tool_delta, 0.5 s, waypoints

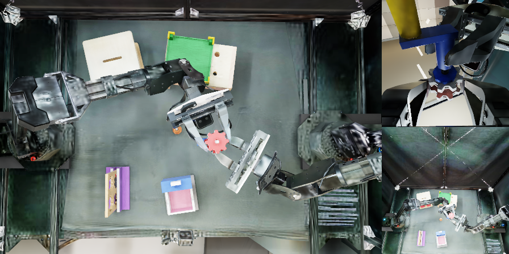R 61 606 1, -86 2 50, -50 0 -86, 17. L 64 542 -2, 34 -43 -84, 92 0 38, 43. Camera 884, 2 100 6, 100 -2 0

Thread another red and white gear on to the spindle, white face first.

R500500501500499500483 L504501497500502499457
